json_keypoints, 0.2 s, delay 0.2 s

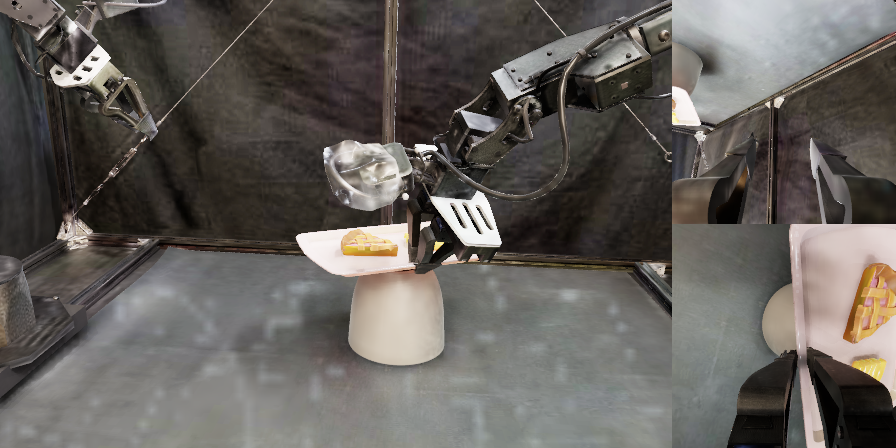R 54 -52 145, 34 36 -87, 83 33 46, 5. L 162 311 270, 50 -49 -71, 71 71 0, 39. Camera -573 -47 392, 94 13 -31, 14 -99 0
{"right": {"points": [13.4, -95.3, 248.7, 43.7, -55.6, 138.9, 64.1, -47.5, 150.2]}, "left": {"points": [102.4, 370.4, 355.5, 183.0, 332.2, 270.0, 141.3, 290.2, 269.9]}}

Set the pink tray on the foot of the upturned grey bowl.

{"right": {"points": [16.0, -96.0, 234.8, 47.6, -59.8, 124.4, 64.2, -53.1, 133.2]}, "left": {"points": [102.4, 370.4, 355.6, 183.3, 332.4, 270.1, 141.1, 289.9, 270.0]}}
